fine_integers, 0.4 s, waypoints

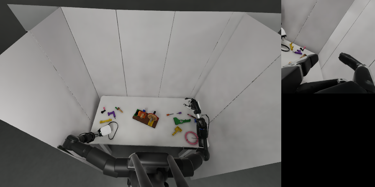R 496 -343 370, 24 97 11, 79 -26 55, 36, tips -9 121 178, -7 179 178, -9 119 109, -35 125 113, -59 129 105. L 355 376 10, 33 10 -94, 32 -95 1, 21, tips 7 128 179, 7 172 178, 12 121 112, 39 124 115, 64 129 106. Camera -107 55 1200, 64 -1 -77, 1 -100 1
49608,-34281,36966,-10349,-14718,-18708,3604,-909,12102,17769,-702,17928,17812,-895,11879,10855,-3456,12506,11304,-5865,12877,10539,35457,37571,967,-30035,-4913,-5449,2083,727,12771,17948,736,17181,17772,1177,12141,11201,3888,12443,11517,6396,12906,10578

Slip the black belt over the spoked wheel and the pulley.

49619,-34270,36939,-10371,-14683,-18751,4045,-887,12213,17747,-687,17828,17795,-892,11881,10844,-3454,12507,11293,-5865,12877,10539,35621,37540,779,-30050,-4899,-5243,1845,724,12787,17943,744,17249,17791,1177,12141,11200,3888,12443,11516,6395,12907,10576
